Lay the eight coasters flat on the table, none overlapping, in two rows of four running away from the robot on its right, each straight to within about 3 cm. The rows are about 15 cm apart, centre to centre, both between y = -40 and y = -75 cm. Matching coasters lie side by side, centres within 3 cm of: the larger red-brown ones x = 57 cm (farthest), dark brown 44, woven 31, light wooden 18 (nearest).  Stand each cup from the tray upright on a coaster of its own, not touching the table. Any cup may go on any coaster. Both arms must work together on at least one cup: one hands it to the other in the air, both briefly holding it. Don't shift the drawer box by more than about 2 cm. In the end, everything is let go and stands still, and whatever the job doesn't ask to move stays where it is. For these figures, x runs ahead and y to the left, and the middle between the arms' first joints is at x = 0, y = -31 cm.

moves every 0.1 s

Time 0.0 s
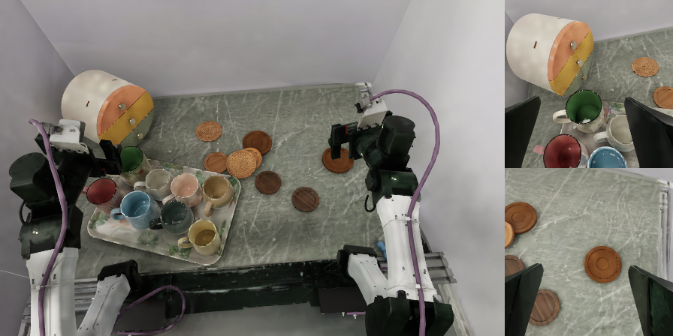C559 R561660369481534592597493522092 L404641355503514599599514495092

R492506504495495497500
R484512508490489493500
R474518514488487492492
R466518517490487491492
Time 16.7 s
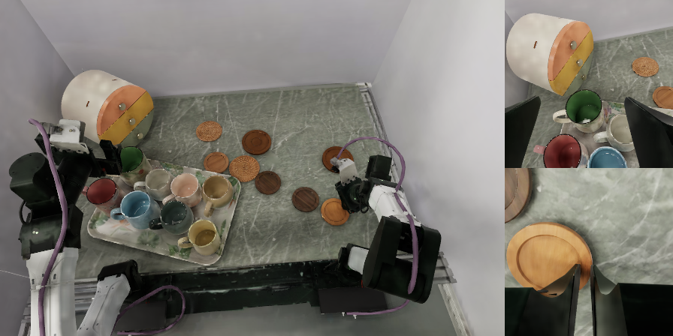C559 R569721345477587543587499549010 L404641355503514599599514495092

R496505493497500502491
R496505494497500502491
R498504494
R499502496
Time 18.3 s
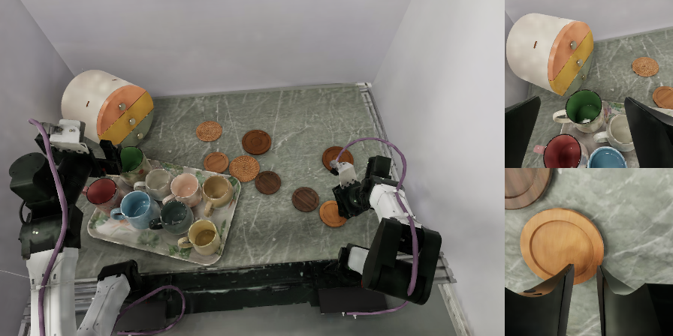C559 R566719340473590535586506550024 L404641355503514599599514495092

R472449531505499496505
R466463532505501496505
R465479528503504497500
R477485524503506497500
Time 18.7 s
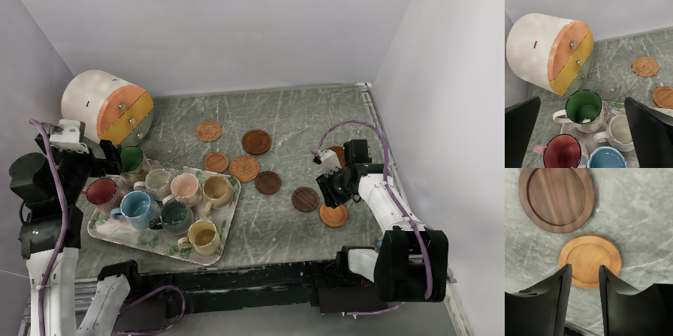C559 R554711344473591531583506556029 L404641355503514599599514495092

R477485531505506498500
R474484537507506498500
R465485542508504498500
R470485540510503499500
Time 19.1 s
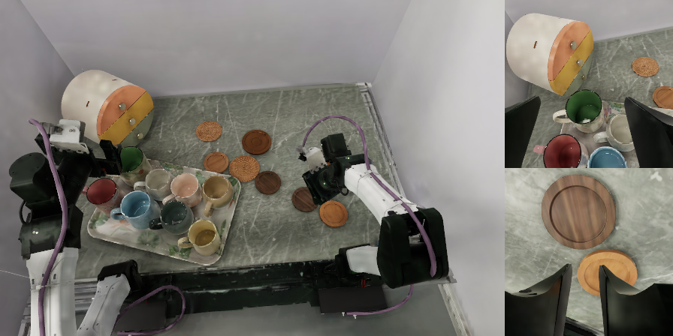C559 R545712346475593525583507555029 L404641355503514599599514495092

R469484543512505499509
R467483545512505500509
R459483550512504500506
R464484545512503501500
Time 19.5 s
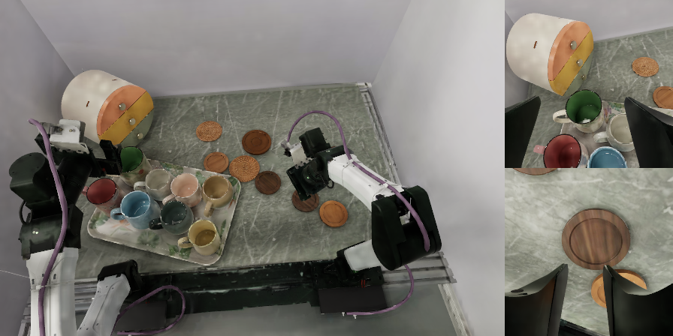C559 R535712351477594524583506555037 L404641355503514599599514495092

R464484545512503501500
R463484544512503501500
R455484547512502501500
R463485541512502502500
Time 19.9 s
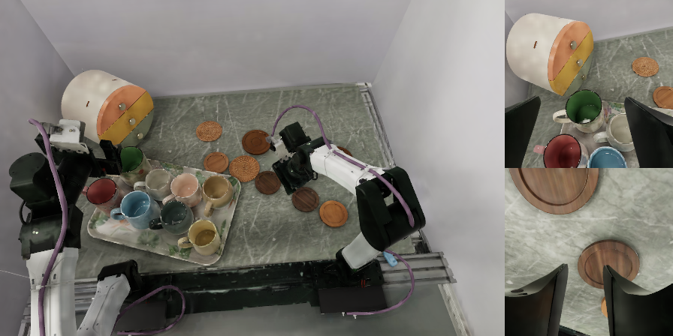C559 R527712356479595524583505556037 L404641355503514599599514495092

R463488540511503503508
R465490540511503503508
R461491541511502503506
R464491538511501503500
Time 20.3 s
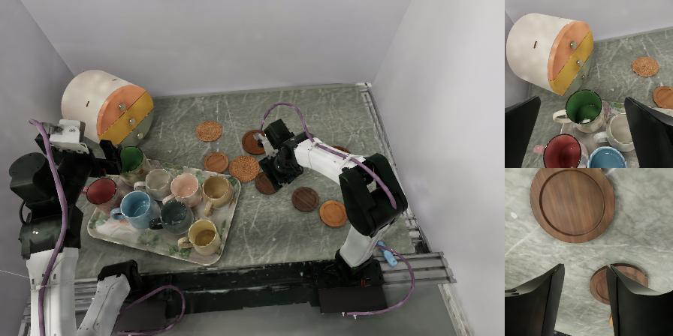C559 R517715361480595523583504556045 L404641355503514599599514495092

R471492534511502503500
R476493532511502503500
R479494531511502503500
R480495529511501504500
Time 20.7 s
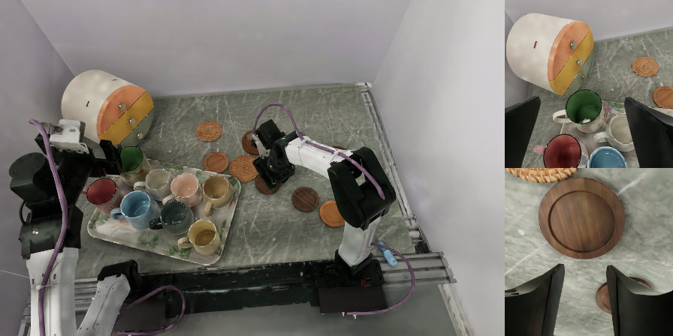C559 R513718362481596521583504556045 L404641355503514599599514495092

R480493529512501504500
R480491530512501504500
R480491530512501504500
R480492530512501504500
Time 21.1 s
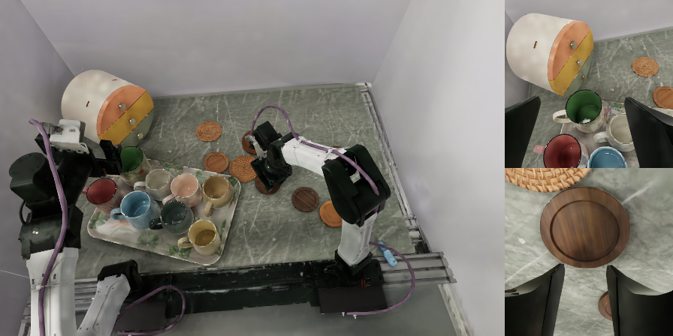C559 R512720363482596521583504556045 L404641355503514599599514495092

R481490529512501504500
R483488528512500504500
R484486528512500505500
R484484528512501505500
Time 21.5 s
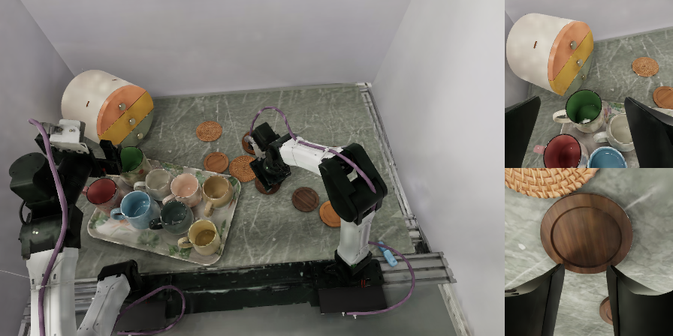C559 R511721363482596521583503556045 L404641355503514599599514495092

R485484527512501505500
R485484527512501505500
R486486524511500504500
R490490517508500503500
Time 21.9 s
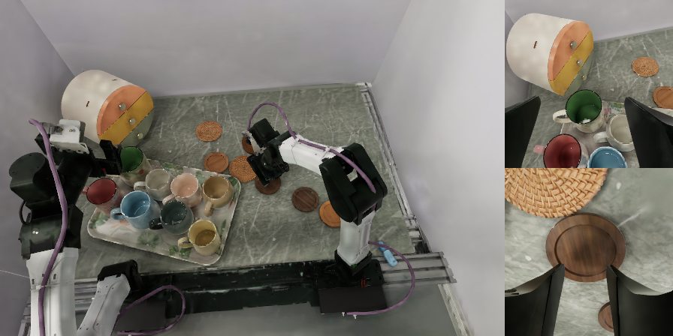C559 R508719368479594528583502556045 L404641355503514599599514495092

R495494509505500502500
R499497504
hold
hold
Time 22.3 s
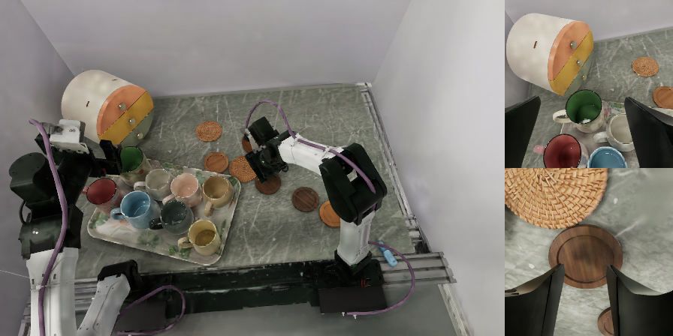C559 R506718370478592531583501556045 L404641355503514599599514495092

R501499498
R501500498
R501500498
R501500498
R501499498
R501500498
R501500498
R501500498
R501500498
R501500498
R501500498
R501500498
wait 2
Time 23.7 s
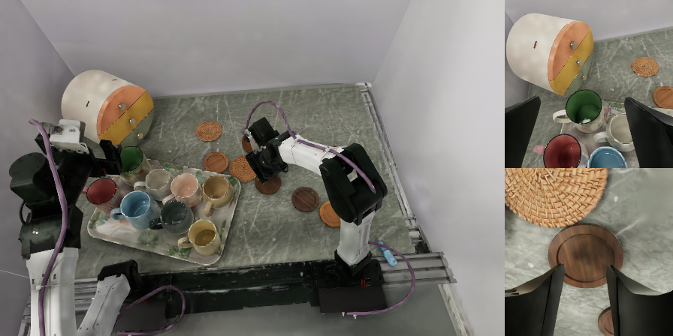C559 R507718370478593531583502556045 L404641355503514599599514495092

hold
hold
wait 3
R501507498
R501515497499499499500
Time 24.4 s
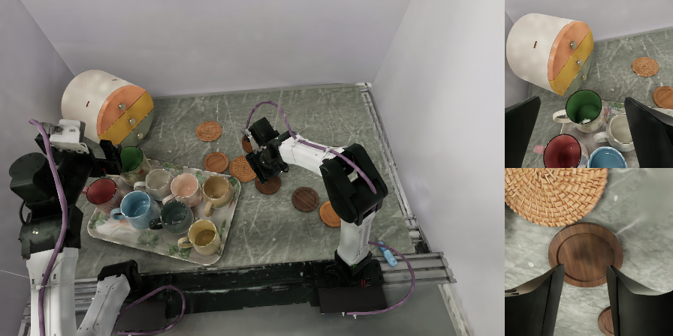C559 R507718370478592531583502556045 L404641355503514599599514495092

R501521496498499498500
R500523498498499499500
R499526500498499498500
R500531498497499498500
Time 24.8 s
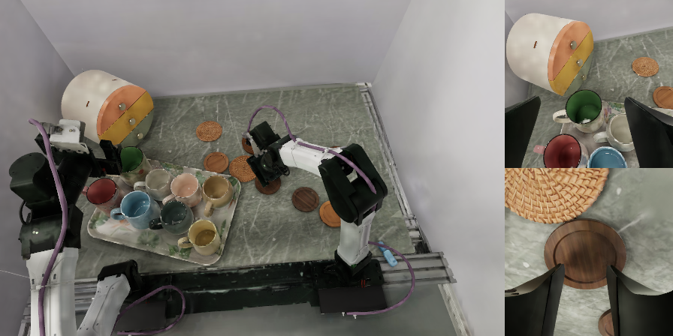C559 R508722368478593530583502555045 L404641355503514599599514495092

R500530499496499497500
R500525499497499498500
R509521510499501498512
R517518521501503497512
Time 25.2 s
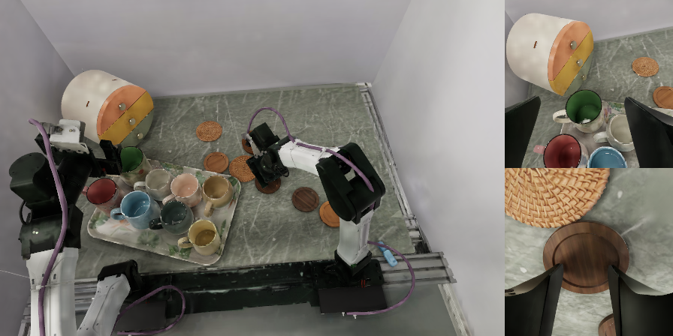C559 R508723369478593531583501555052 L404641355503514599599514495092

R524519528500506497509
R530519533499508496500
R534519536498509496500
R537521538497509496500
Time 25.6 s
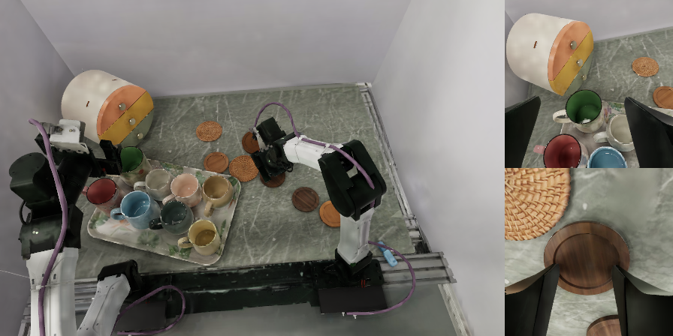C559 R513723376480592534587501549057 L404641355503514599599514495092

R541521549497511496500
R542523546497511497500
R535524536495508497500
R530526532495507496500
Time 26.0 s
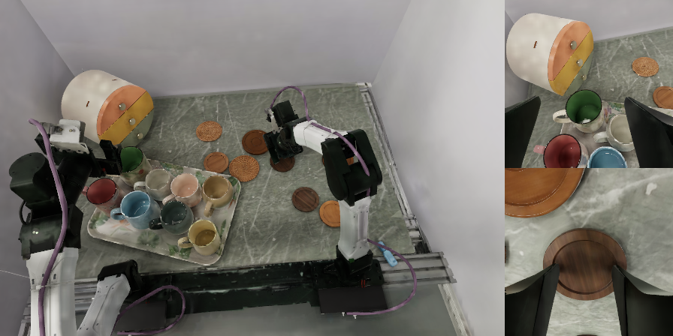C559 R522723393483590540593501537056 L404641355503514599599514495092

R523526520494504496500
R522523517493505496500
R520524514493504496500
R520524517493505497500
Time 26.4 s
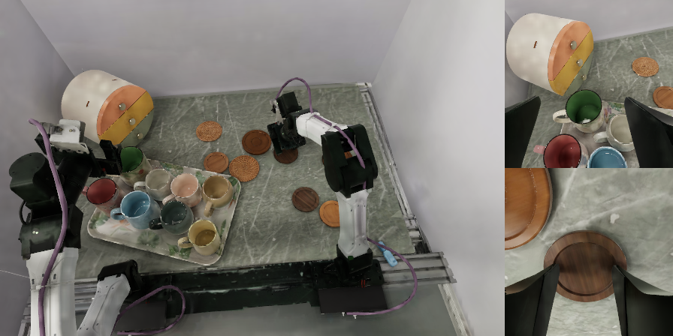C559 R526723402485590541595501532057 L404641355503514599599514495092

R518526513493504497500
R516525509493504497500
R512525507493503497500
R510527507493503497500
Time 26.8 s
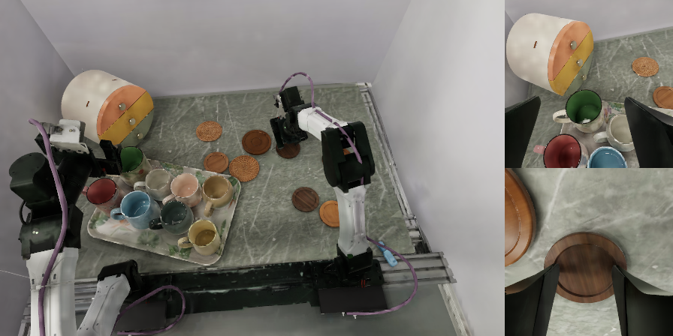C559 R528723406486590542596501530057 L404641355503514599599514495092

R510526507493503497500
R511526505493504498500
R511527504493504498500
R512527504493504498500
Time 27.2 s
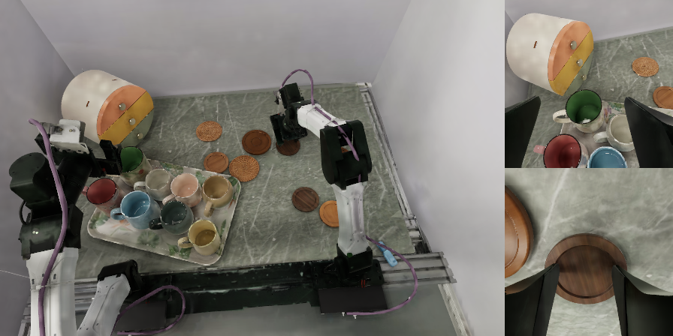C559 R528723410487590542596501528057 L404641355503514599599514495092

R511527505493504498500
R510527502493503498500
R509528498493503498500
R509529495493502498500
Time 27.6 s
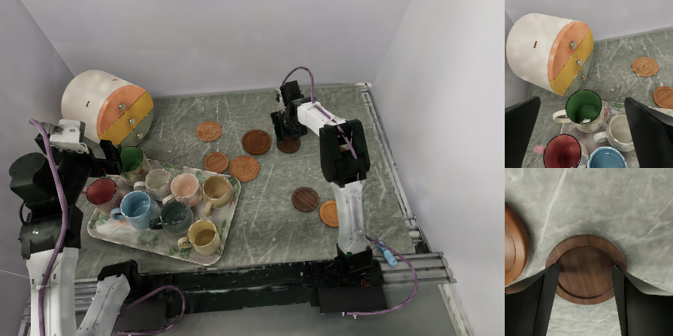C559 R528723413488590542596501527057 L404641355503514599599514495092

R509530495493502498500
R500500500500500500500
hold
hold
hold
R502502500
R501502500
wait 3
R501490500499502500500
R501480500499503500500
R508463496499505500500
R516448494500505500500
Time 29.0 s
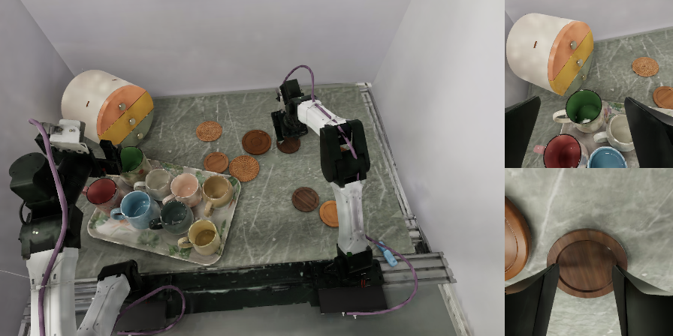C559 R529720411489591539597502525057 L404641355503514599599514495092

R528450489501507500500
R539455486502508500500
R543467483502509500500
R544485477499509499505
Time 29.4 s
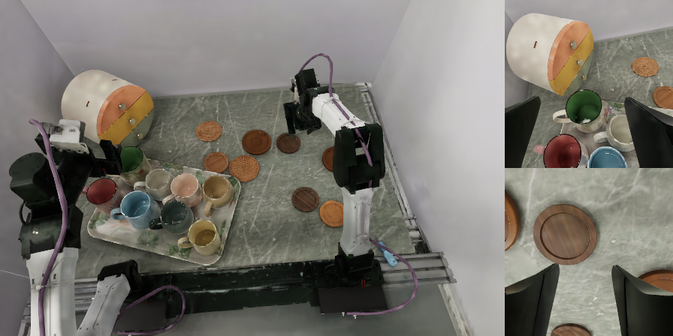C559 R539708408491590543599502516057 L404641355503514599599514495092

R542496475497509499505
R540499477498508499500
R541498479499509500500
R542495481501509500500
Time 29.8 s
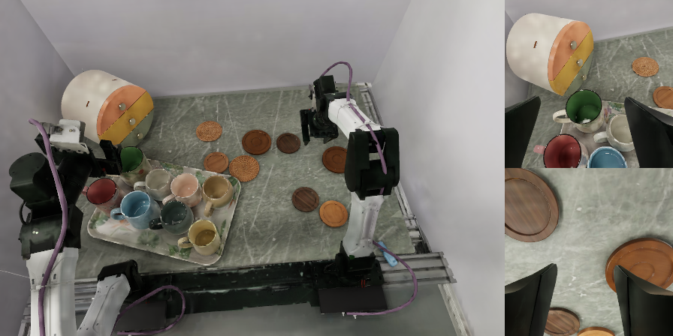C559 R552710399496593537600502506061 L404641355503514599599514495092

R539493486503508500500
R536496488503508500505
R531499490503506500505
R527502492503505499500
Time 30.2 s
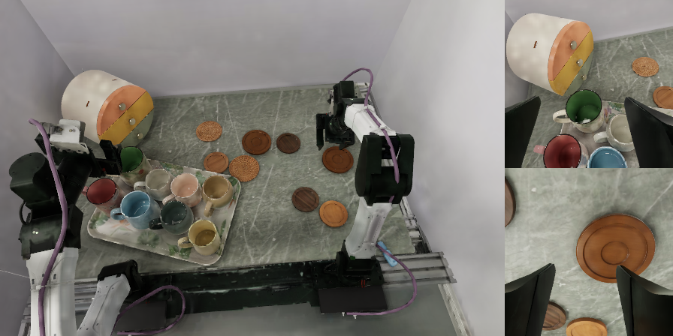C559 R564710393500593536600502496066 L404641355503514599599514495092

R522502495503503499500
R516503499504502499500
R512504503504501499500
R510505504504501499500
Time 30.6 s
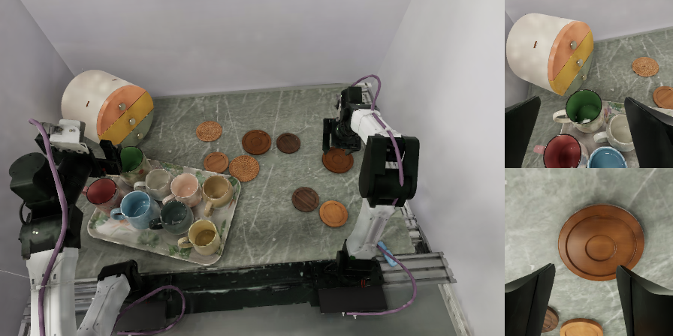C559 R568713390501593536600502491066 L404641355503514599599514495092

R509504505504500499500
R509504505504500499500
R508504504503501499500
R508504504503501499500
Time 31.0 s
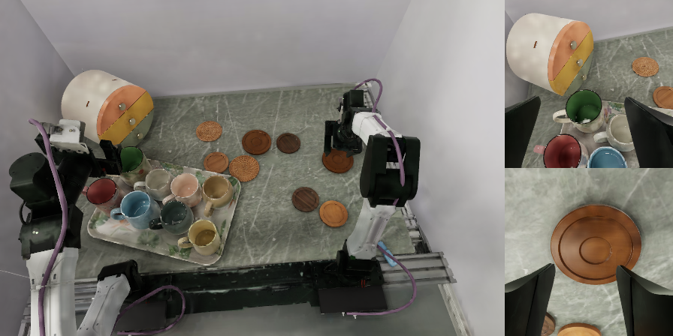C559 R570715390502593536599502489066 L404641355503514599599514495092

R508504504
R507503504
R506501505
R504499505
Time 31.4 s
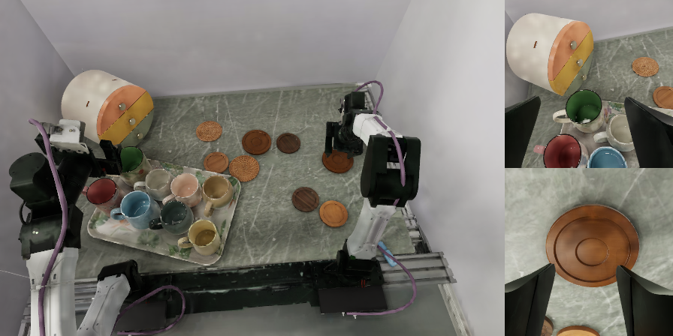C559 R571716390502593537599502488066 L404641355503514599599514495092

R504499506
R504499505
R503499505
R503499504
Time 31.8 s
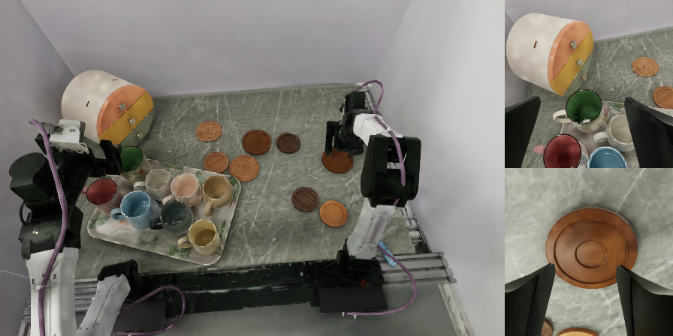C559 R571716390503593538599502488066 L404641355503514599599514495092

R502500503
R502500502
hold
hold
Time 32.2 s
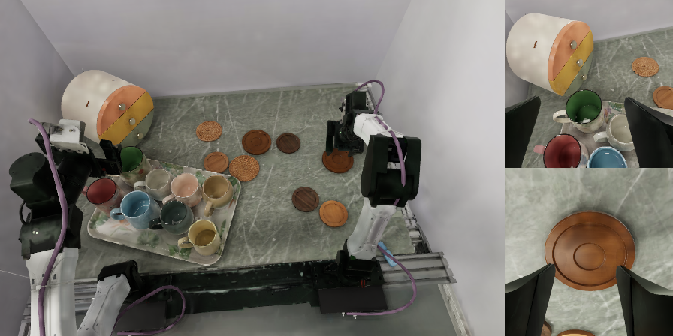C559 R572716391503592539599502489066 L404641355503514599599514495092

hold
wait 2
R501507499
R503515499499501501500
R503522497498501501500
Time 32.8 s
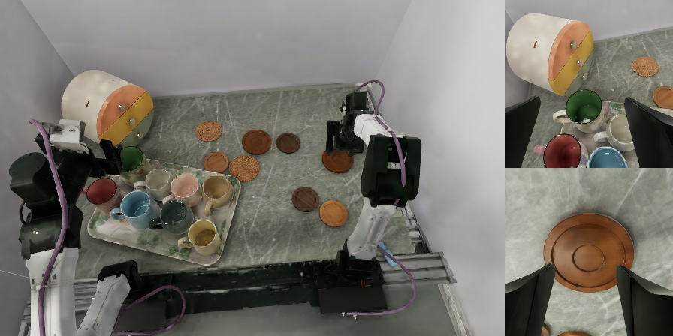C559 R572717391503592540599501489066 L404641355503514599599514495092

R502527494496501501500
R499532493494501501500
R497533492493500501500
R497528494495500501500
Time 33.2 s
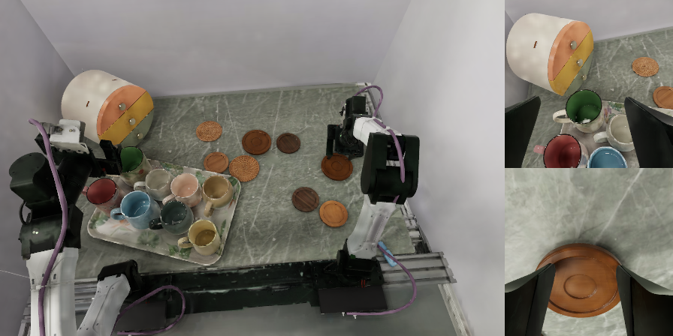C559 R573721391504592538599501488066 L404641355503514599599514495092

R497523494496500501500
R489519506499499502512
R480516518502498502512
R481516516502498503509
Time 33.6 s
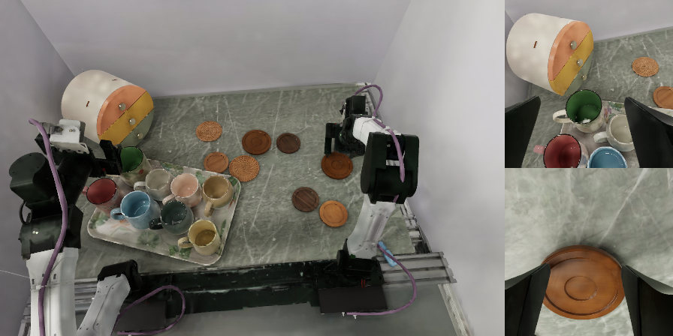C559 R573721394504591542599501488077 L404641355503514599599514495092

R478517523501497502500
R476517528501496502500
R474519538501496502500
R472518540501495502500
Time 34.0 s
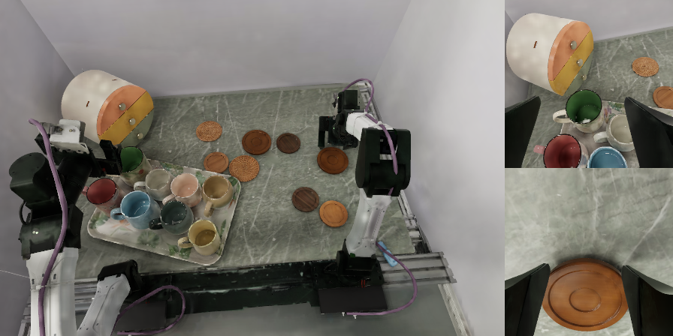C559 R568722403502589546600501493078 L404641355503514599599514495092

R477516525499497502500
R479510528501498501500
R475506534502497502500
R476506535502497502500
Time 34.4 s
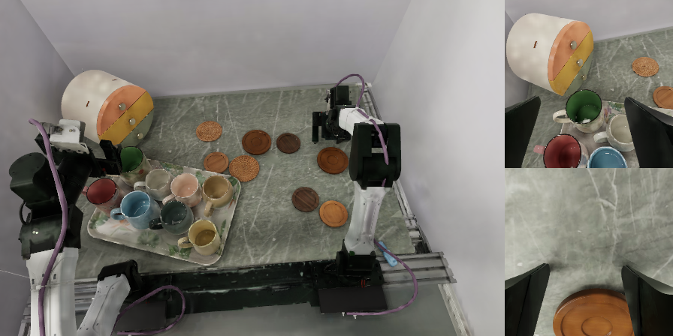C559 R564724412501587549600501496078 L404641355503514599599514495092

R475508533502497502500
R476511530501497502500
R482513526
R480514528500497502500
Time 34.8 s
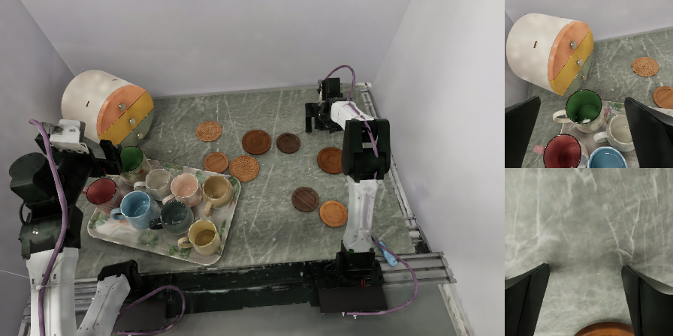C559 R560724423500585553600501500078 L404641355503514599599514495092

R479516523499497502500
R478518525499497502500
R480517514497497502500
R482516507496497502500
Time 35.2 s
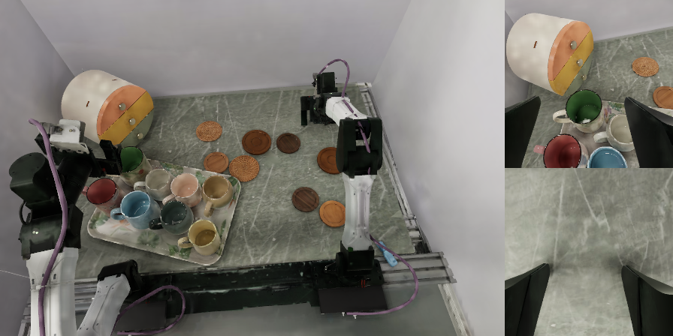C559 R557724432498582557600501502078 L404641355503514599599514495092

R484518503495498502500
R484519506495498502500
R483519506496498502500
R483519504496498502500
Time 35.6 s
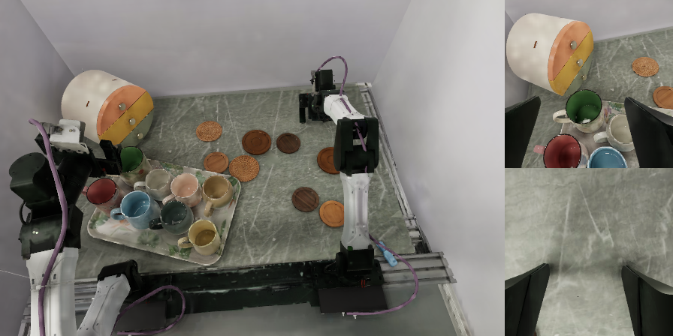C559 R555724435498581558600501503078 L404641355503514599599514495092

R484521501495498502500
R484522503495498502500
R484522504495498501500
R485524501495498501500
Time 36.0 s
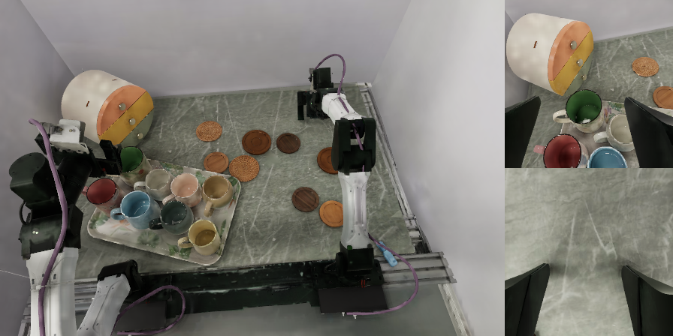C559 R554723439497580560600501504078 L404641355503514599599514495092

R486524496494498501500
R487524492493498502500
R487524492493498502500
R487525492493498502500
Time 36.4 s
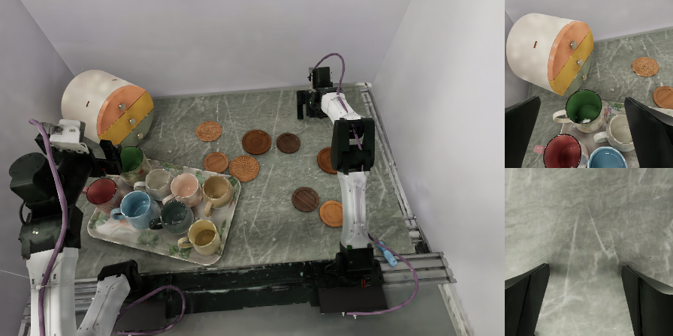C559 R554723440497580560600501504078 L404641355503514599599514495092

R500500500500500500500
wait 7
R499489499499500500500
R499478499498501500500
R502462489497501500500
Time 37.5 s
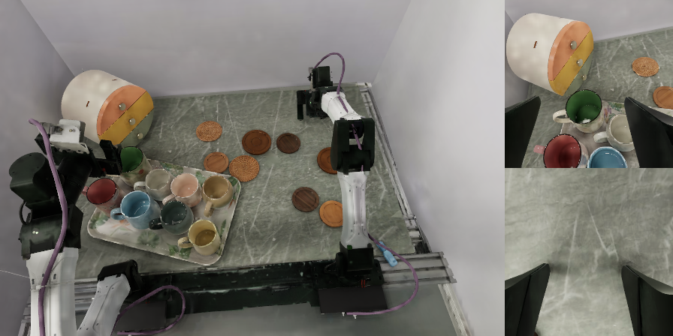C559 R554722439497581558600501504078 L404641355503514599599514495092

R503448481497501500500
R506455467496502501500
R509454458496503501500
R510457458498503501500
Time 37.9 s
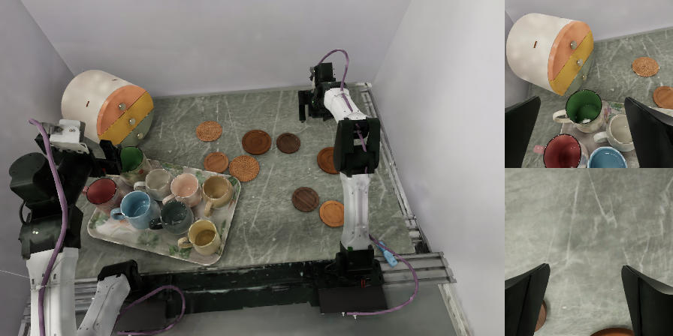C559 R554716430497585552600501504078 L404641355503514599599514495092

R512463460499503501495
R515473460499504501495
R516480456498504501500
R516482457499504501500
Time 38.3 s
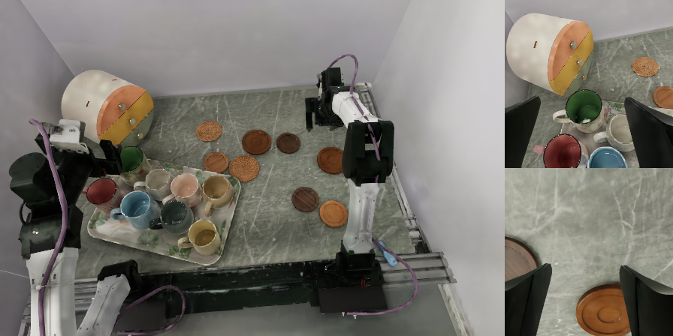C559 R558713415499589545600501501073 L404641355503514599599514495092

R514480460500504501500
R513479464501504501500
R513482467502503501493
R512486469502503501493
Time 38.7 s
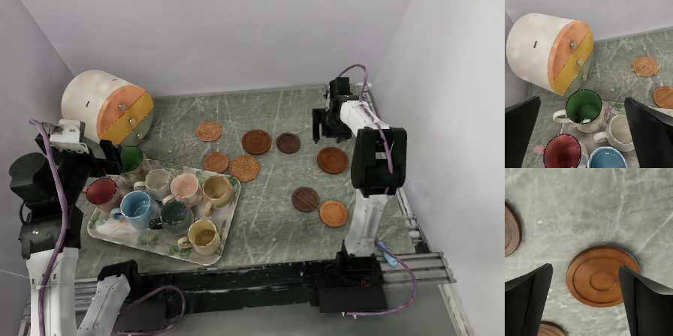C559 R562712401500591540600501498069 L404641355503514599599514495092

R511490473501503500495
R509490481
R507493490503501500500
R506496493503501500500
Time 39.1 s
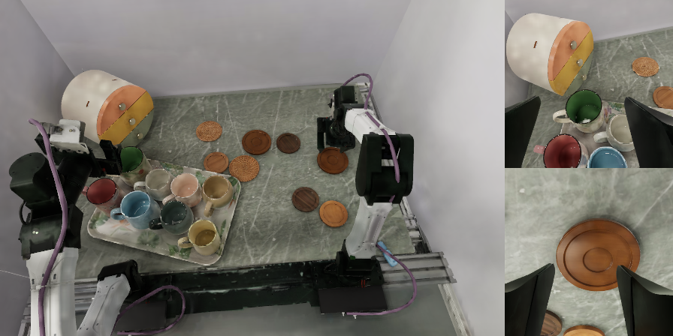C559 R564714393500593537600501496067 L404641355503514599599514495092

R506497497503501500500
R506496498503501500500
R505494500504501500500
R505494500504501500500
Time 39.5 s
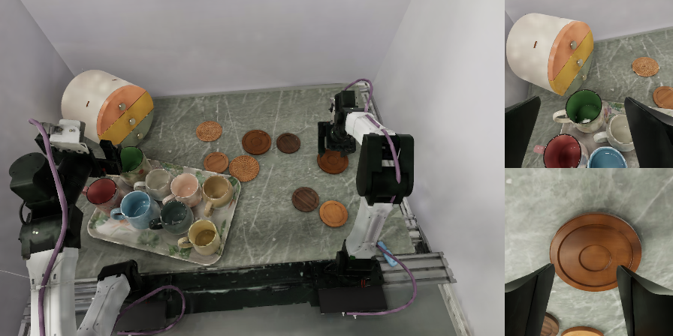C559 R565717391501593536600501495067 L404641355503514599599514495092

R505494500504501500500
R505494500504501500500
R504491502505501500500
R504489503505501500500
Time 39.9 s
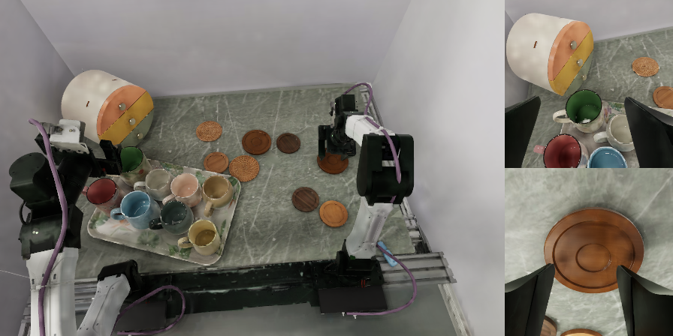C559 R566720389501594534600501495067 L404641355503514599599514495092

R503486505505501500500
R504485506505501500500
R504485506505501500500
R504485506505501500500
